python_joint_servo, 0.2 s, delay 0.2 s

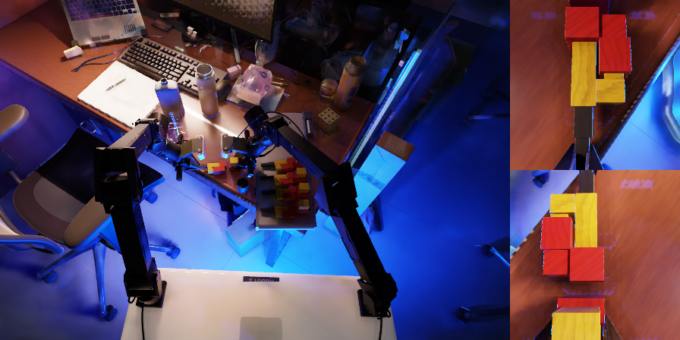R joints 36 146 134 -58 -29 -55, 407 100 28, -6 58 -81, 99 11 0, 28. L joints 4 117 83 -53 37 87, 396 228 19, 7 -59 -81, -99 -11 0, 8. Camera -137 27 897, 52 1 -86, 4 -100 1
right.servo_j([0.634, 2.545, 2.335, -1.005, -0.506, -0.958])
right.gripper.move(0.028)
left.servo_j([0.070, 2.037, 1.453, -0.919, 0.640, 1.524])
left.gripper.move(0.008)

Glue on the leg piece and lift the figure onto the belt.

right.servo_j([0.634, 2.551, 2.339, -1.009, -0.499, -0.960])
right.gripper.move(0.016)
left.servo_j([0.044, 2.033, 1.436, -0.892, 0.639, 1.494])
left.gripper.move(0.000)
